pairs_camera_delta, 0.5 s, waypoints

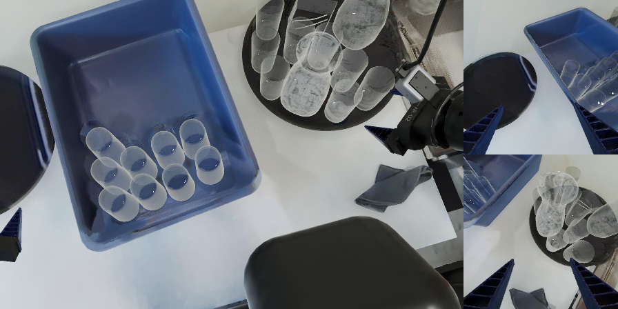R 270 -81 811, -52 -22 83, 60 -78 17, 83. L -406 91 747, 8 -64 77, 99 11 -1, 103. Camera 1013, 0 -26 -97

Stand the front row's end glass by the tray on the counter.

R: position x=-94 y=+32 z=+2 rotation rx=-5.2 ry=+3.8 rz=-11.9 grip=-12
